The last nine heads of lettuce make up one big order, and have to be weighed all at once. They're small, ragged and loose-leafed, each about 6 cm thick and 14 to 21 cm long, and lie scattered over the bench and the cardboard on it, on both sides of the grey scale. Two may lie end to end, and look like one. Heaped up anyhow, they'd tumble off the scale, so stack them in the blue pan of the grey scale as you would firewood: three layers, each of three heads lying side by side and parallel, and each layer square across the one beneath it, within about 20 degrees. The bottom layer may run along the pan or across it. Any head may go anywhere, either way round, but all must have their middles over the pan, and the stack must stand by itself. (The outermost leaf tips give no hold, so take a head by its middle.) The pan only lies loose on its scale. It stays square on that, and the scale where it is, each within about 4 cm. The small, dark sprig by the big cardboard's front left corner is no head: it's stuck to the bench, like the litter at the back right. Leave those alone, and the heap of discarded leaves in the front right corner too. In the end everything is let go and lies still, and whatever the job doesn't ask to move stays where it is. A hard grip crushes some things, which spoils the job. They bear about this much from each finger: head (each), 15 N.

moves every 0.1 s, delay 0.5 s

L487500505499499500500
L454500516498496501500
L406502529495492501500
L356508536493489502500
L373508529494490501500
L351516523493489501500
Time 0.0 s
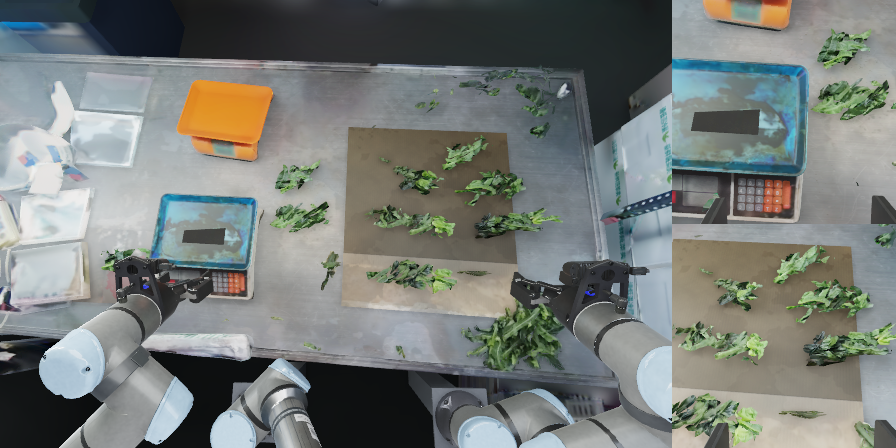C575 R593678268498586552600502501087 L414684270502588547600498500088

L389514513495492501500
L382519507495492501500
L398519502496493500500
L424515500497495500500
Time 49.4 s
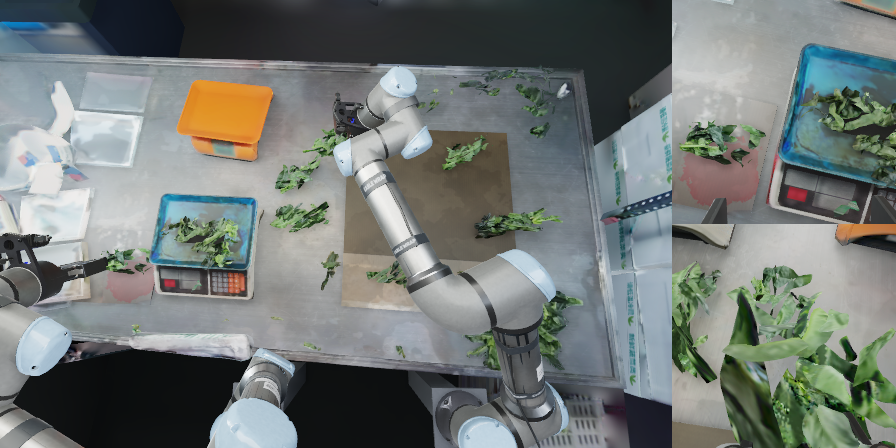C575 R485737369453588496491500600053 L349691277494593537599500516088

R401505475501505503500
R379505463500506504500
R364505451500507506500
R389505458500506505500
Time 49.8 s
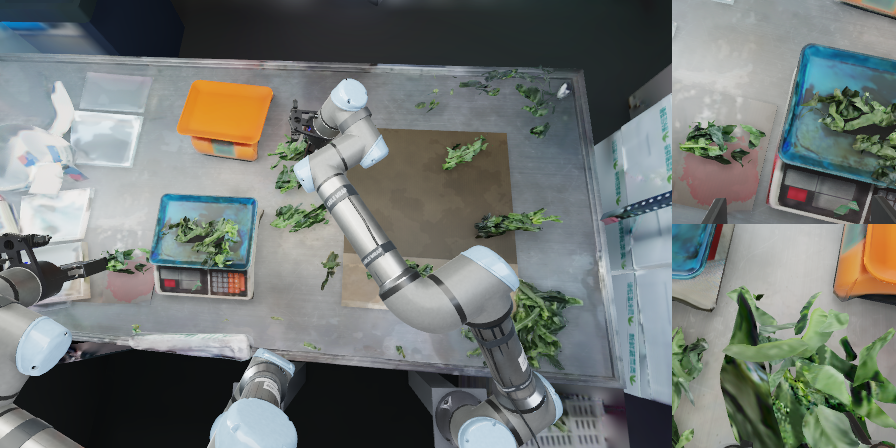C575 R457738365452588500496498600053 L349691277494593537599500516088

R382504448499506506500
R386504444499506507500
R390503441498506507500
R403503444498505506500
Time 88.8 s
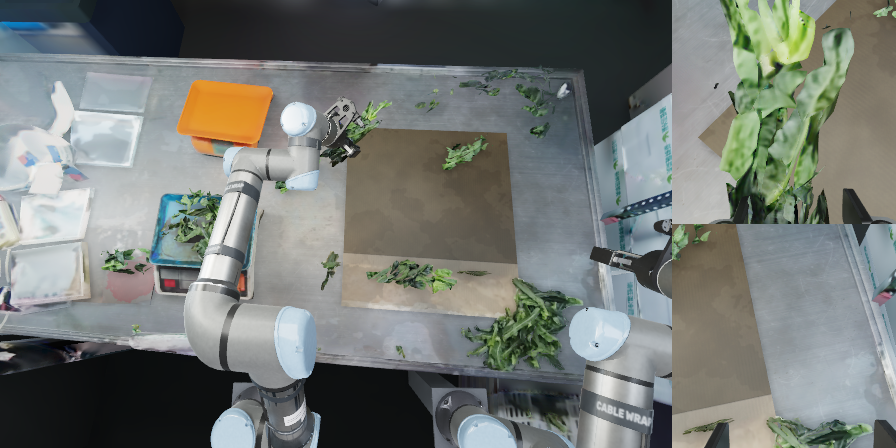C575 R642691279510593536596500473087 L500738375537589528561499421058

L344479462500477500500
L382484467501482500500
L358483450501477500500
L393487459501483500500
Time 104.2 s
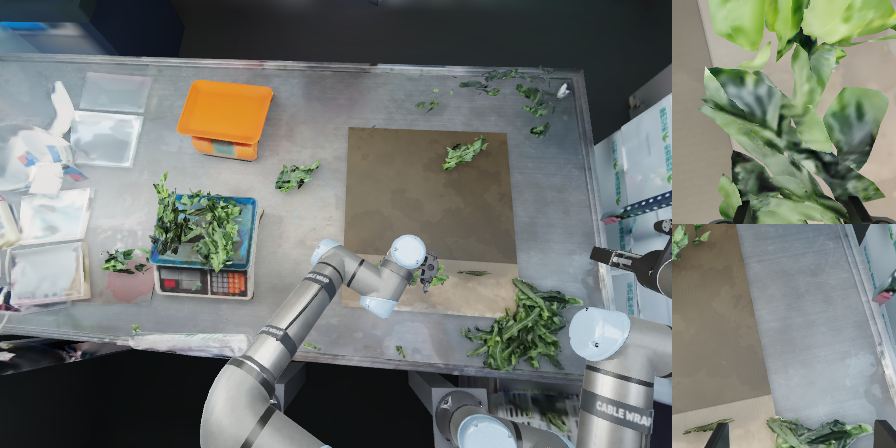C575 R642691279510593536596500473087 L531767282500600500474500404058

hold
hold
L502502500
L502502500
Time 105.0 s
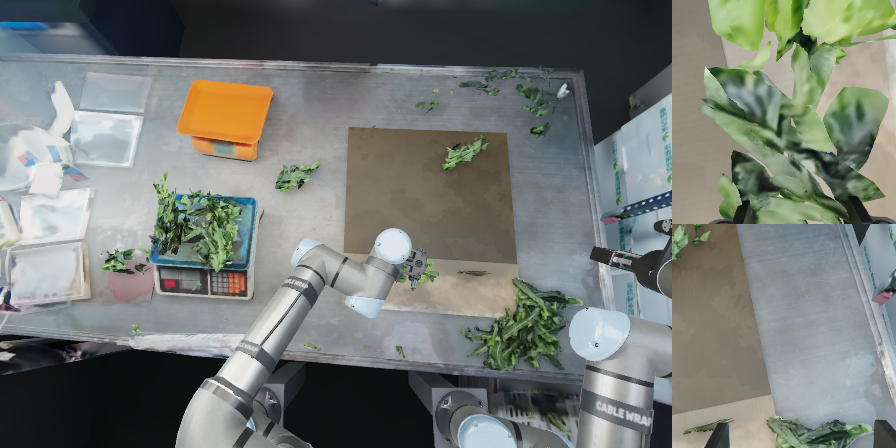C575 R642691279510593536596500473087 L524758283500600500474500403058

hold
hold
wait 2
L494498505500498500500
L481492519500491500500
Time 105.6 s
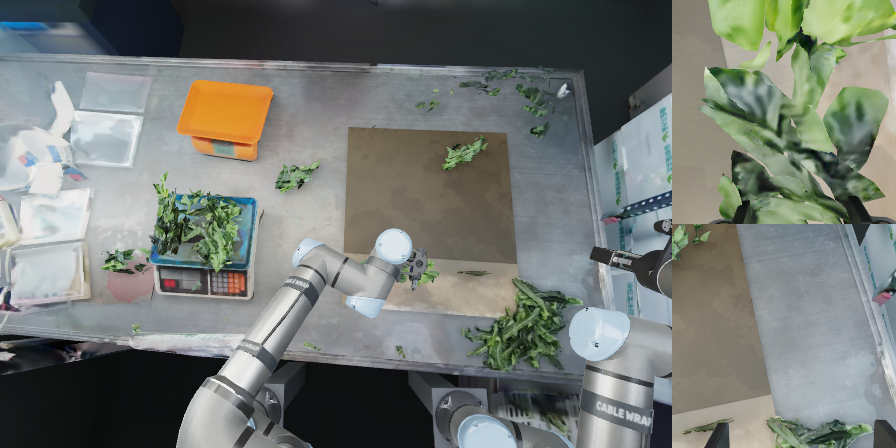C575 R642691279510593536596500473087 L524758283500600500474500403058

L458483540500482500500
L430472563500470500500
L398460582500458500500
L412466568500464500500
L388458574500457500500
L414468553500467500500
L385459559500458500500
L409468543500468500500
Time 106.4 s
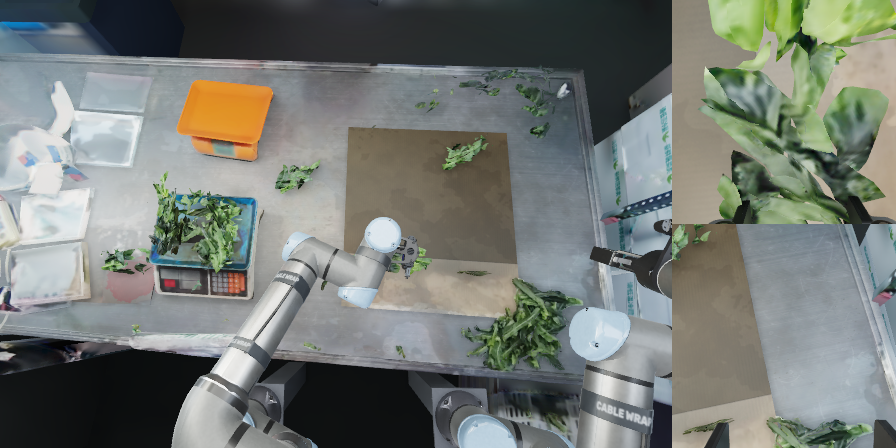C575 R642691279510593536596500473087 L513754293500600500491500400058

L376458547500457500500
L402467534501467500500
L370457534501457500500
L398466523501466500500
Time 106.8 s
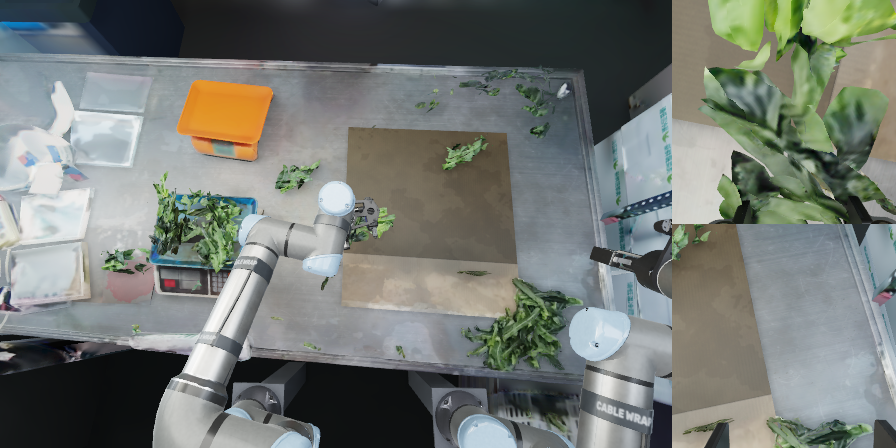C575 R642691279510593536596500473087 L491746307500600499520499402058

L369457520500457500500
L398466512500467500500
L373458505500458500500
L403468501500468500500
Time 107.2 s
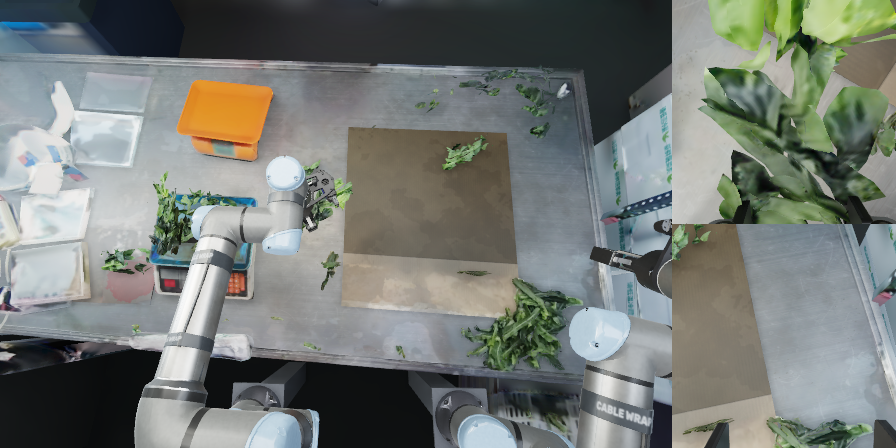C575 R642691279510593536596500473087 L462737318500600499552500415058

L383461493500461500500
L374458484500458500500
L398465485500466500500
L398465479500466500500
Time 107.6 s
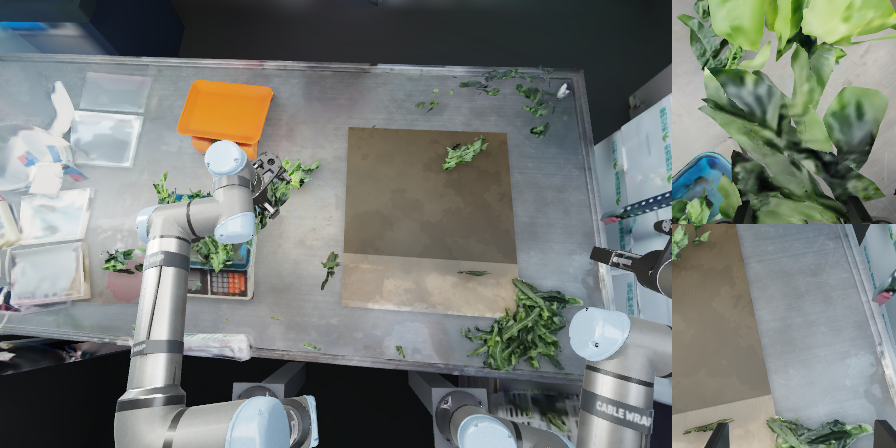C575 R642691279510593536596500473087 L434728322500600500576500435058

L411469477501470500500
L427474479501475500500
L449482484501482500500
L469488489500489500500
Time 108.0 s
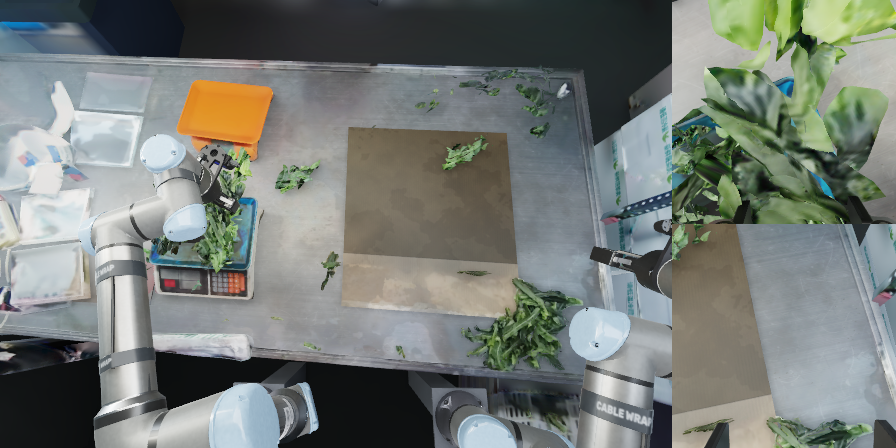C575 R642691279510593536596500473087 L407719319500600499593500463058

L483493494500494500500
L492496497
L496498498
L498499499
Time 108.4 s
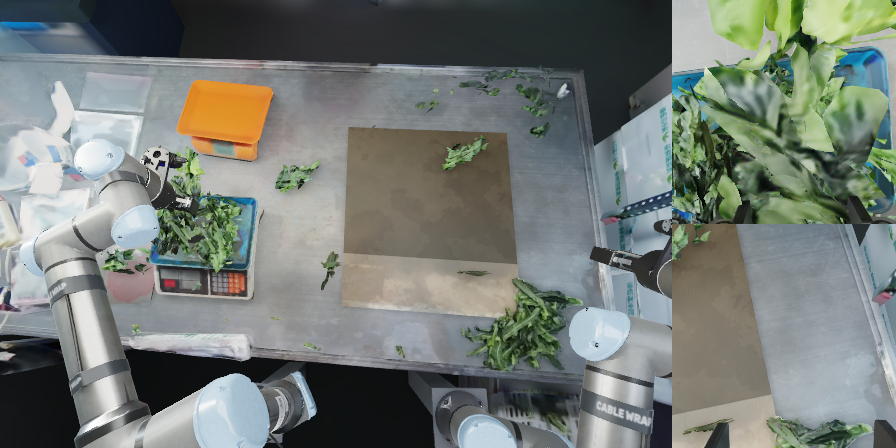C575 R642691279510593536596500473087 L389713314500600500599500483058

L498499499
hold
hold
hold
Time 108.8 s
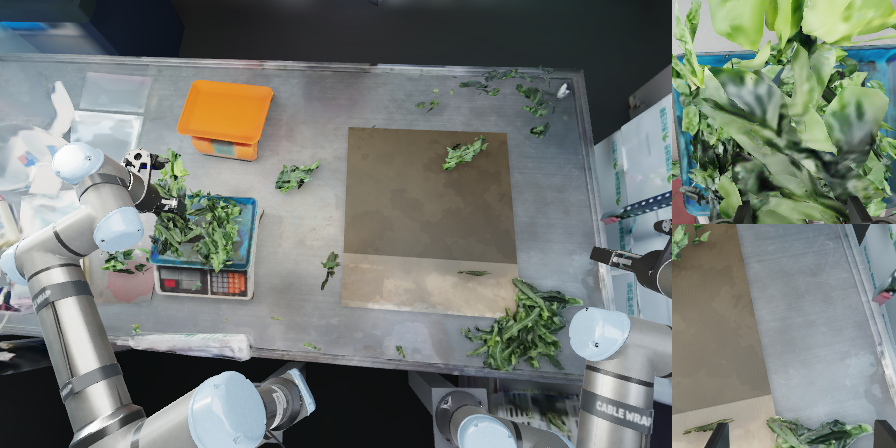C575 R642691279510593536596500473087 L383711312501600500599499490058

L500510501
L499534504
L498565505
L499592503
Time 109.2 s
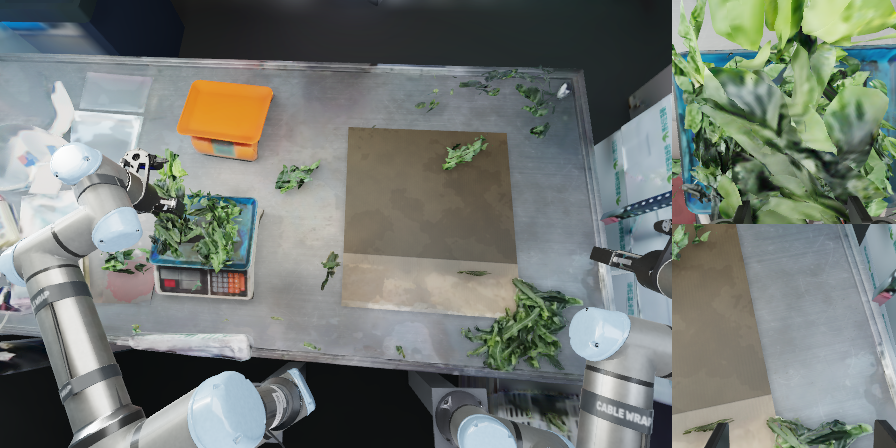C575 R642691279510593536596500473087 L383710312500600500600500491058

L501604500
L503592497
L503567496
L503542496
L502523498
L502512499
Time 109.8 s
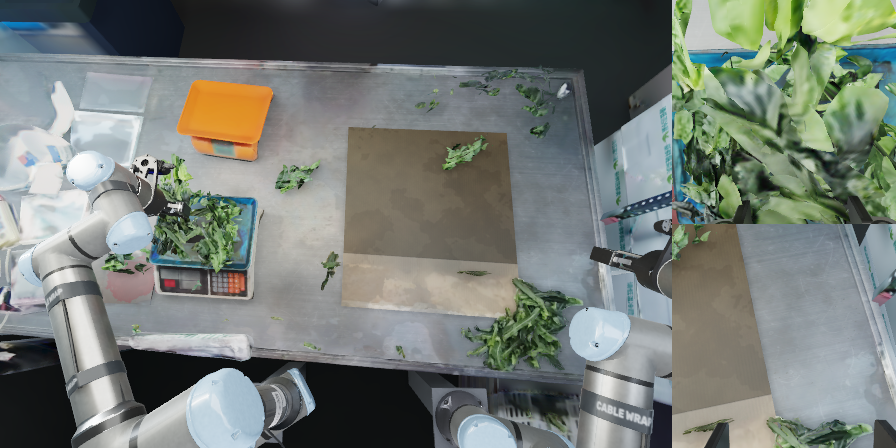C575 R642691279510593536596500473087 L382726313500600500600500491058

L501507499
L501505500
L501503500
L501502500
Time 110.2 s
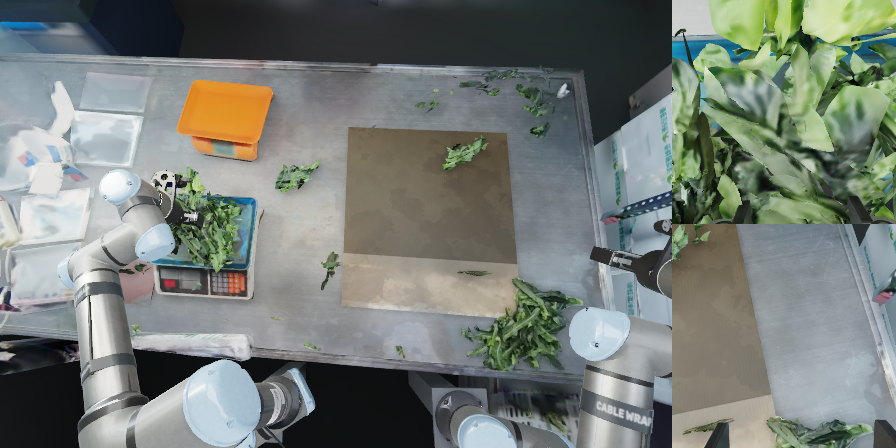C575 R642691279510593536596500473087 L383740312500600500600500491058

hold
hold
hold
L500502500
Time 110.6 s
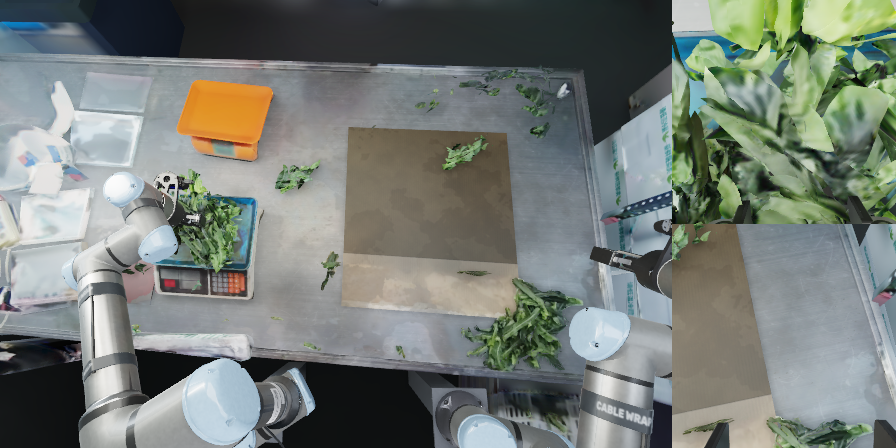C575 R642691279510593536596500473087 L383742312500600500600500491058

L500506500
L500506500500500500506
L500505500500500500505
L500503500500500500505
L500501500500500500505
L500494500
L500488500
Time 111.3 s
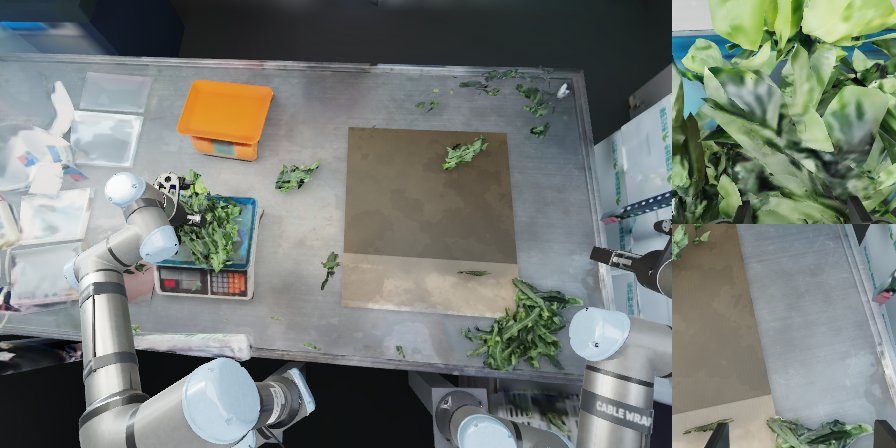C575 R642691279510593536596500473087 L383743312500600500600500490058

L500482500
L499476500
L499473500
L499472500
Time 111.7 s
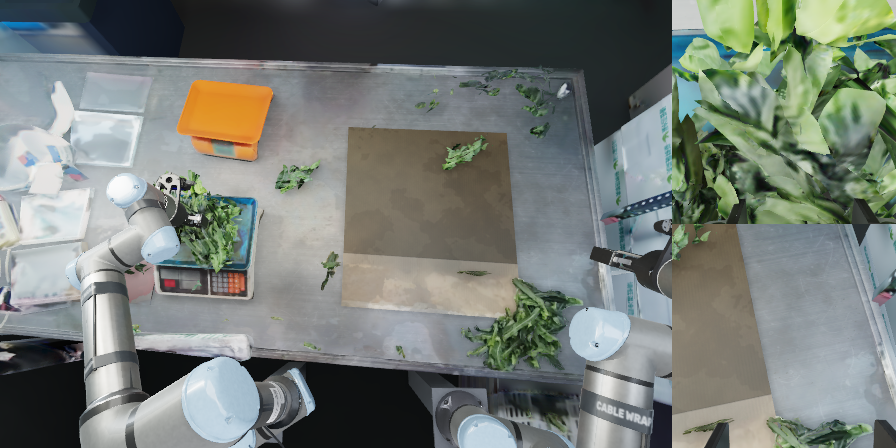C575 R642691279510593536596500473087 L383744312500600500600500490063

L500472500
L500476500
L500476500500500500524
L500475500500500500524
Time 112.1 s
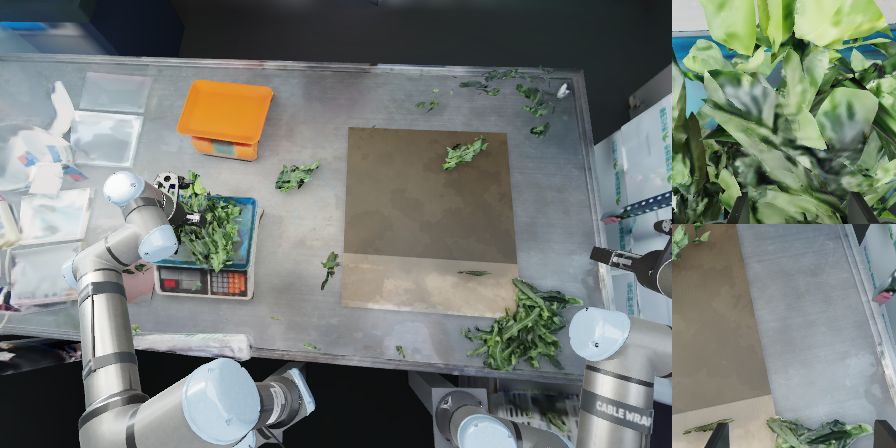C575 R642691279510593536596500473087 L383741312501600500600499490063

L500477500500500501524
L500482500500500501524
L500487500501500501508
L499491500
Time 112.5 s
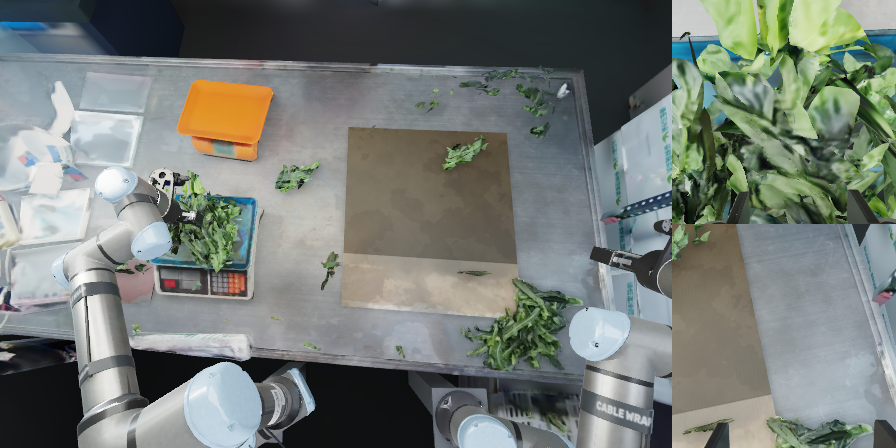C575 R642691279510593536596500473087 L383735312501600500600499490063

L499494500
L499495500
L499496500
L499497500
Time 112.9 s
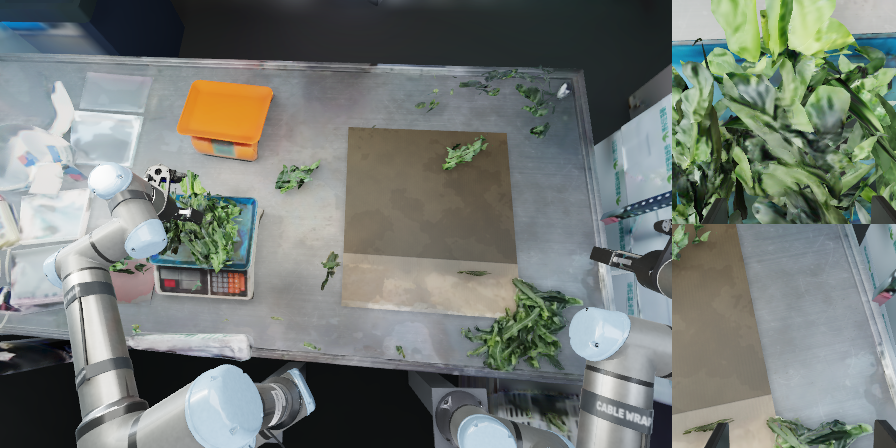C575 R642691279510593536596500473087 L383731312500600499600500490087

L500498500
hold
hold
hold
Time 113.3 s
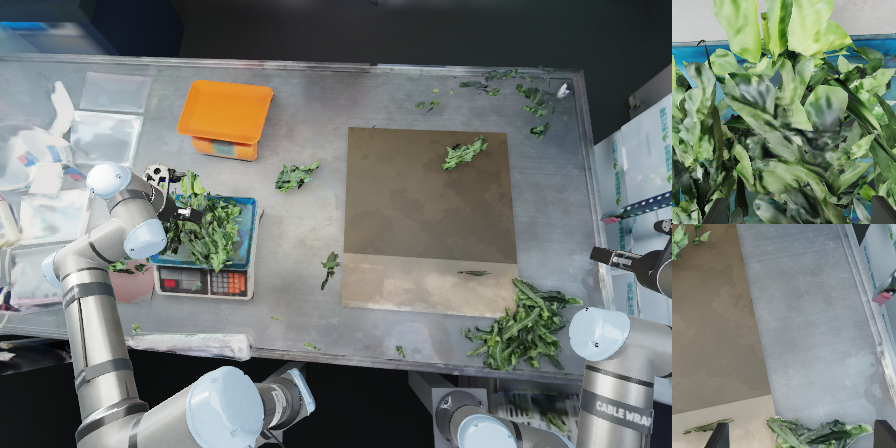C575 R642691279510593536596500473087 L383730312500600500600500490087

hold
hold
L493495496501499499500
L476480486505496498500
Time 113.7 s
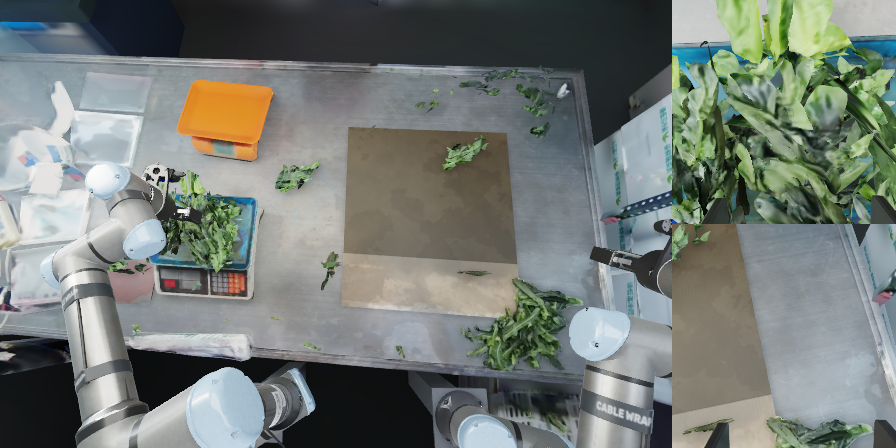C575 R642691279510593536596500473087 L383729312500600500600500490087

L453459470510491496500
L432437451517487496500
L418420433522484496500
L434434443519487498500
L435429435521486500500
L441430433521486502500
L447433433520487503500
L458444442516489504500
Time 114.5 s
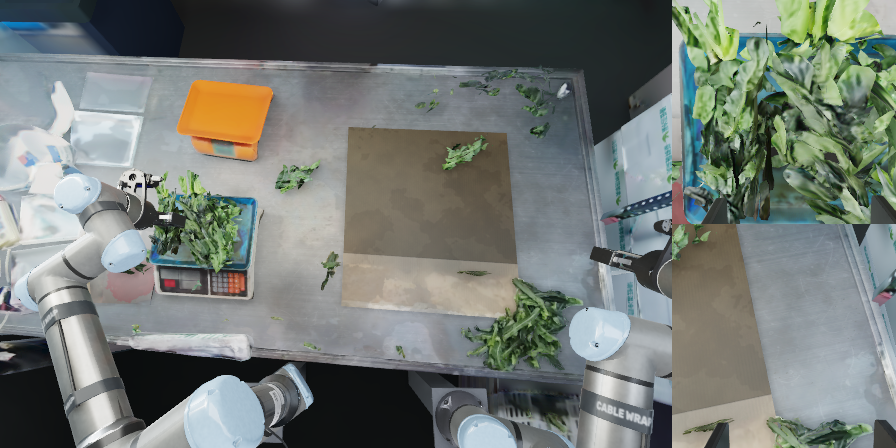C575 R642691279510593536596500473087 L371718304502599510600498498087

L473462459511493503500
L485477475507496502500
L493489487503498501500
L497495494
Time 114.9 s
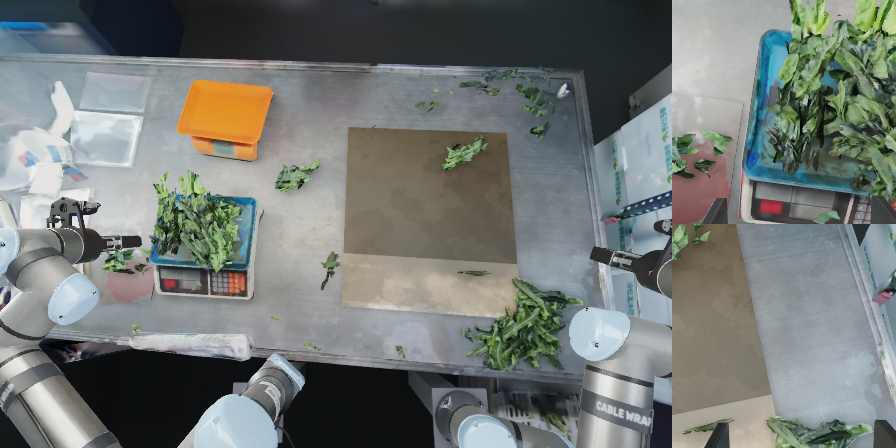C575 R642691279510593536596500473087 L355700288499596528599498510087

L499499497
hold
hold
R500501502500501500500
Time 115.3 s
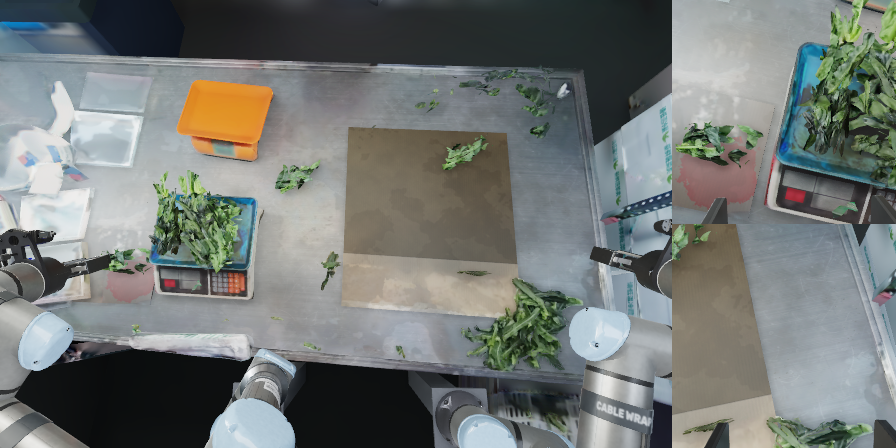C575 R642691279510593536596500473087 L349691278494593537599500516087

R500502509499503501500
R501504519499506501500
R501506533498510502500
R500510548497513502500
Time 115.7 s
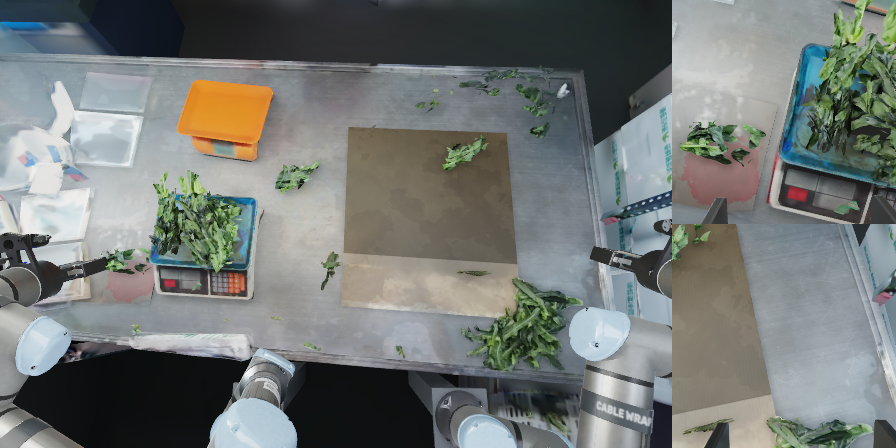C575 R642691279510593536596500473087 L349691277494593537599500516087

R499514562496517502500
R496519576495520502500
R492525587495524501500
R486533598495526500500
R480540606495529499500
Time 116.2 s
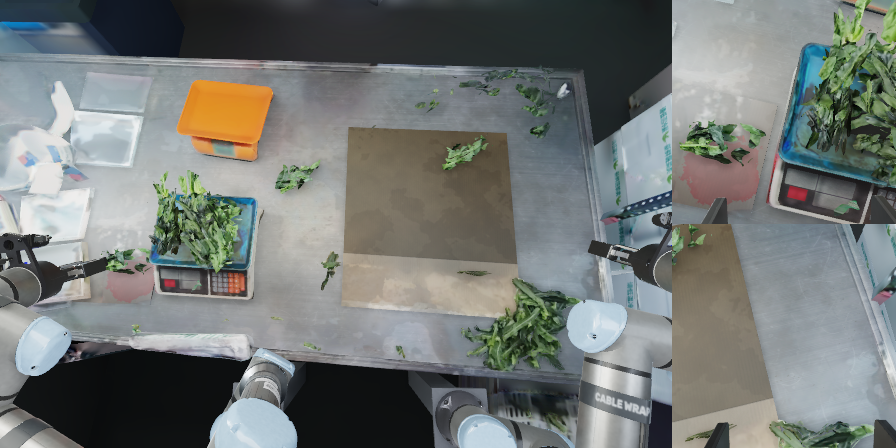C575 R642692283511593534595501469087 L349691277494593537599500516087

R472548612496530498500
R465555615497531496500
R470545588498524497500
R464550588499524495500
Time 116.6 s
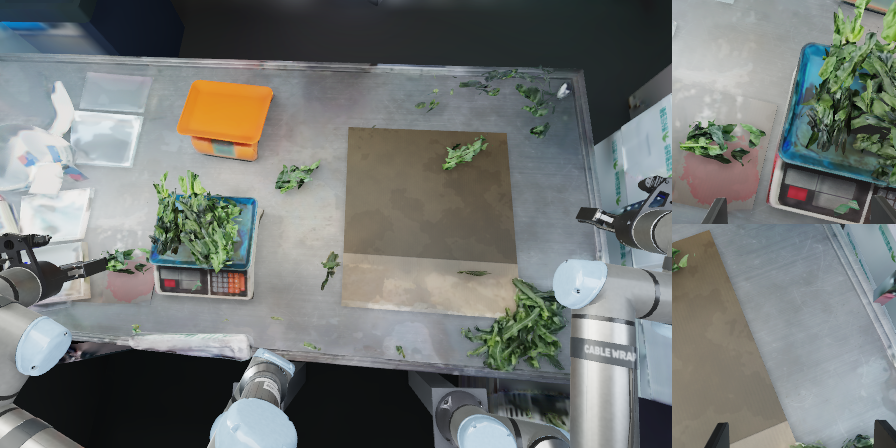C575 R640697302515595528588500452087 L349691277494593537599500516087

R458557588501524494500
R450566594502526493500
R458554574502520494500
R453559574503521494500
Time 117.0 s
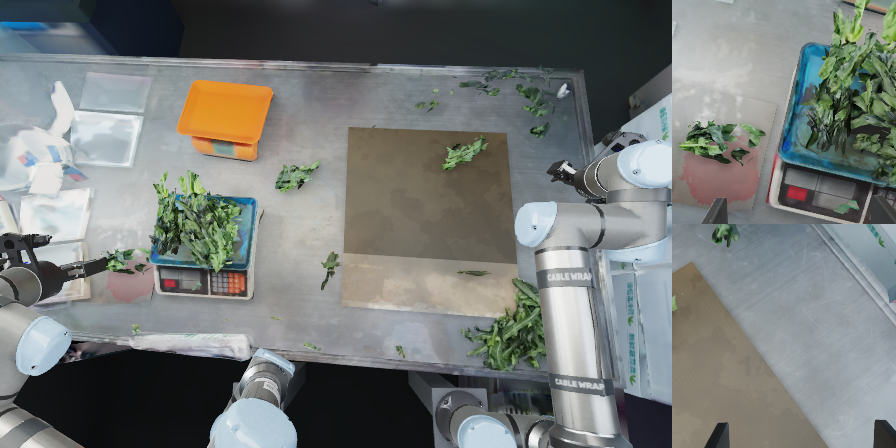C575 R633708329523595520573497432087 L349691277494593537599500516087

R448563571504520493500
R442570572506521492500
R438574570507521491500
R438573563507520491500
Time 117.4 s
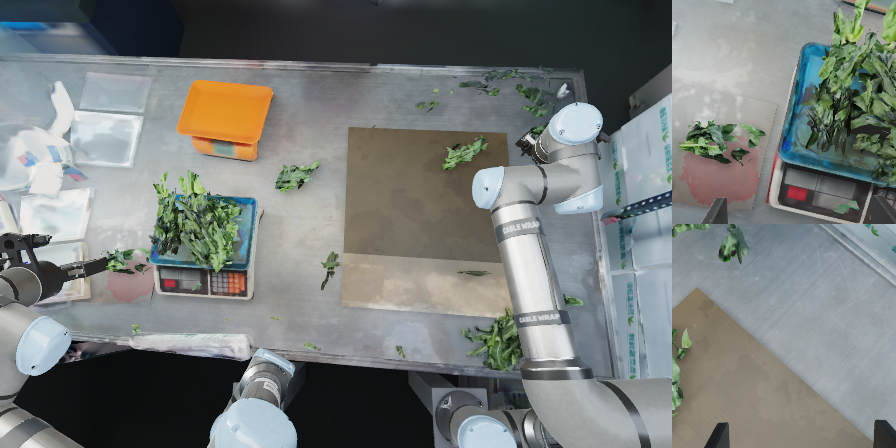C575 R622721349531594515558494418087 L349691277494593537599500516087

R442569554507518492500
R448561545507515493500
R457550534506512494500
R468537524505508496500
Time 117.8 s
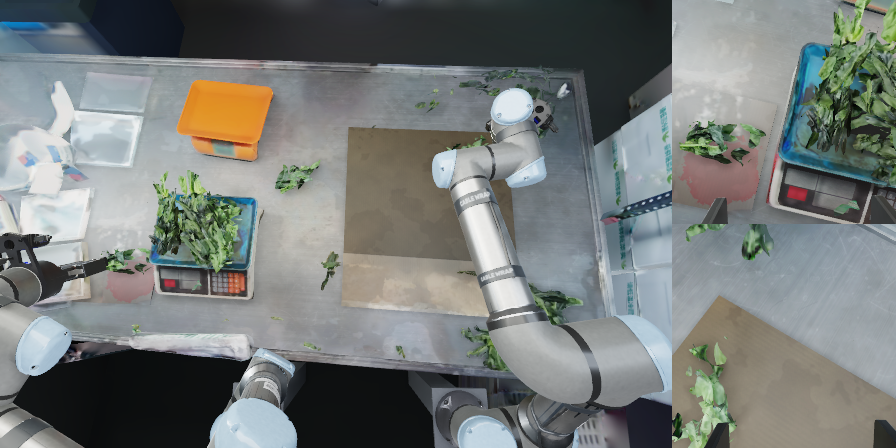C575 R610736366539591513543494410087 L349691277494593537599500516087

R480524515503505497500
R488514509502503499500
R494507505
R497504503
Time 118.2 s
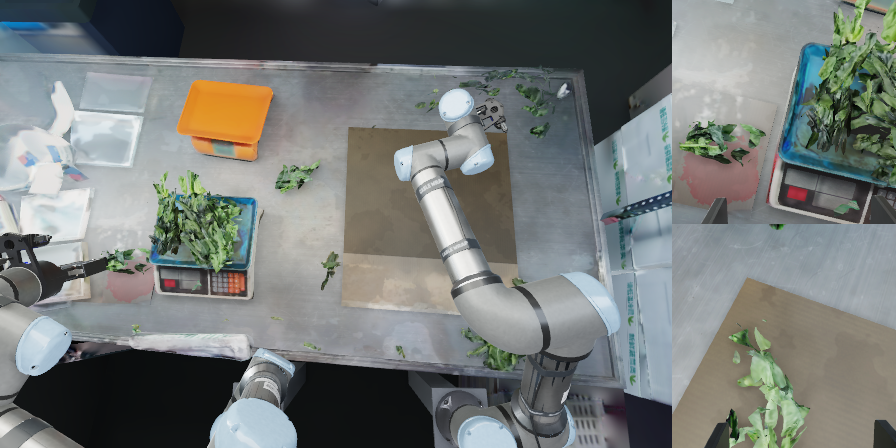C575 R596752378546588512529498404087 L349691277494593537599500516087

R498502501
R499501501
hold
hold
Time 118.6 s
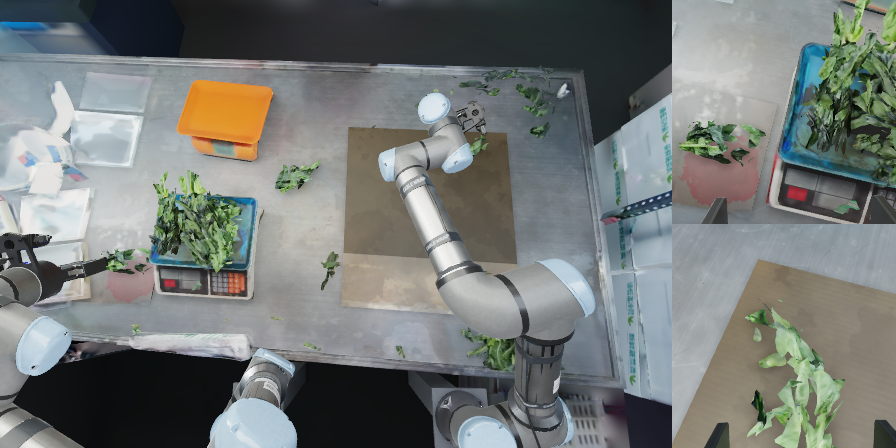C575 R591758381548587512525500403087 L349691277494593537599500516087

hold
R518522505
R554563512
R573583513
R566575510
R548554505
R529531501
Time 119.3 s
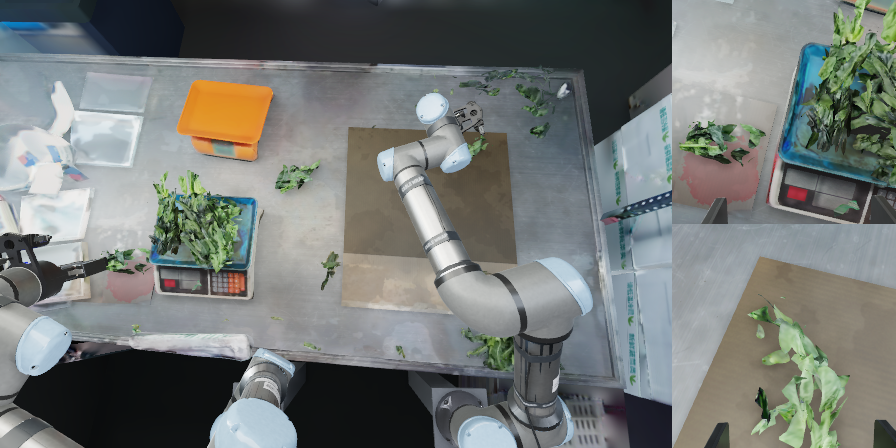C575 R591758382548587512524500403087 L349691277494593537599500516087

R515516500
R508508499
R505504499
R503502499
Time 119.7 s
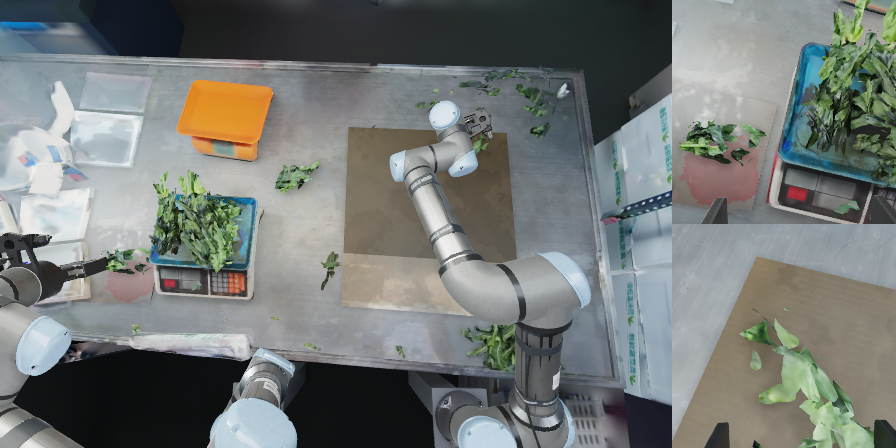C575 R603773385548587513524501403087 L349691277494593537599500516087

hold
hold
hold
hold
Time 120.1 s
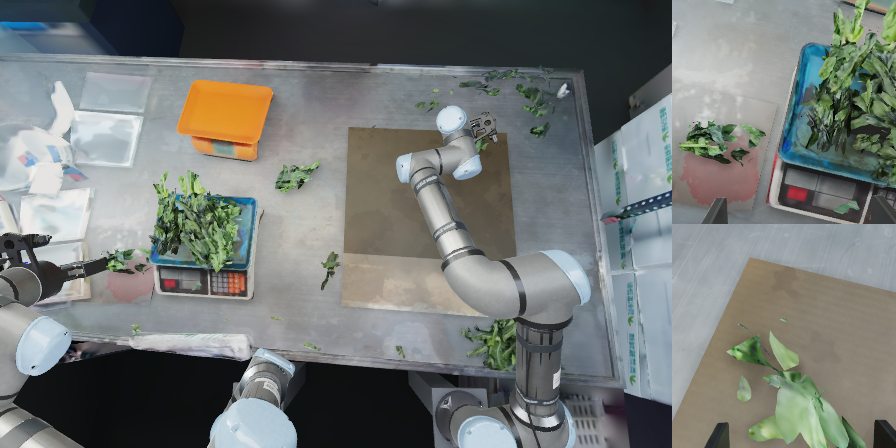C575 R608779386548587513524501403087 L349691277494593537599500516087

hold
hold
hold
hold
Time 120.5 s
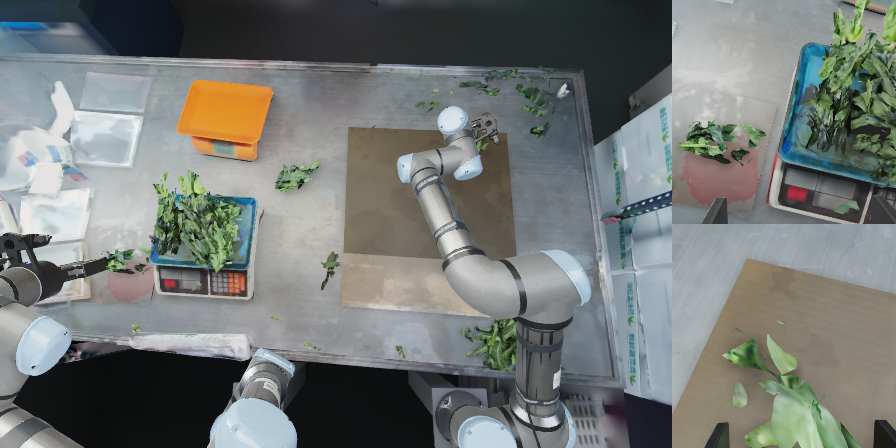C575 R609780385548587512524500403087 L349691277494593537599500516087

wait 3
R500500500500500500466
R500501500500500500466
R500502500500500500466
R500503500
R500503500500500500475
R500503500500500500490
R501504500
R501504499
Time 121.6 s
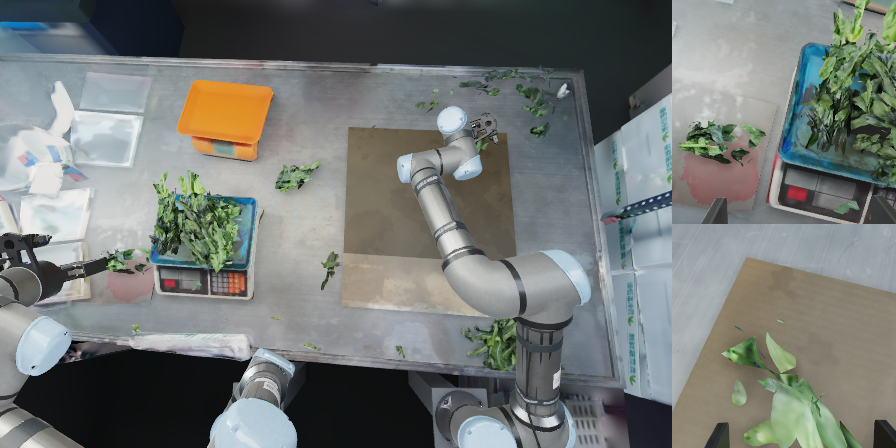C575 R609780385548587512524500403078 L349691277494593537599500516087

R501504499
R501504499
R501504499
R500502499
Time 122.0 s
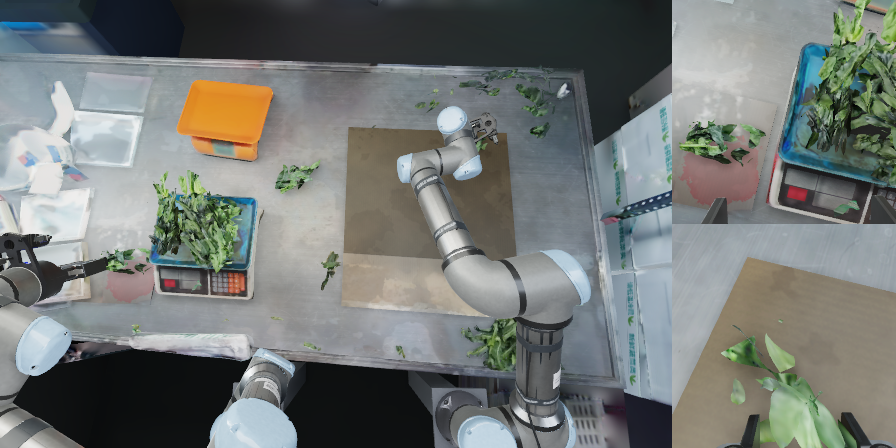C575 R609779386548587512524500403053 L349691277494593537599500516087

hold
hold
hold
R491488499
R467458495
